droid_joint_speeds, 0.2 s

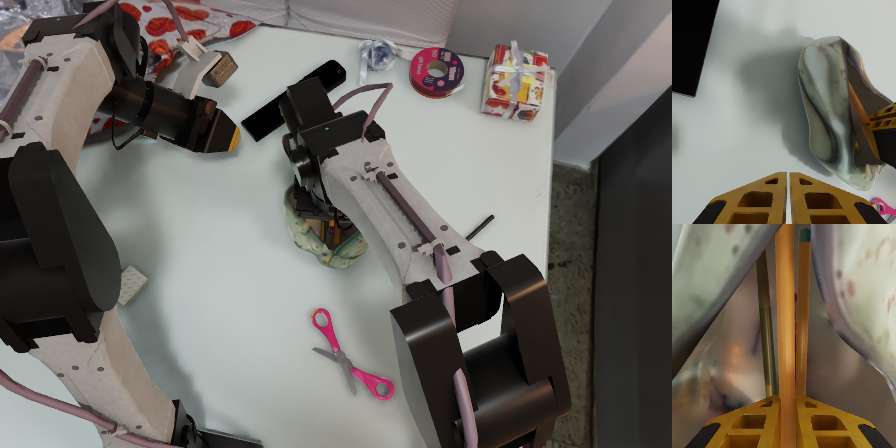R joints 34 119 91 -53 4 26, 364 56 57, 17 5 -98, 14 -99 -3, 5. L joints 20 120 98 -69 42 39, 413 208 118, 21 -63 -75, -39 -75 53, 0. Camera 97 -1 701, 35 7 -93, 19 -98 0

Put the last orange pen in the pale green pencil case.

[0.03, -0.12, -0.35, 0.39, 0.09, 0.06, 1.00, 0.00, 0.00, 0.00, 0.00, 0.00, 0.00, 1.00]
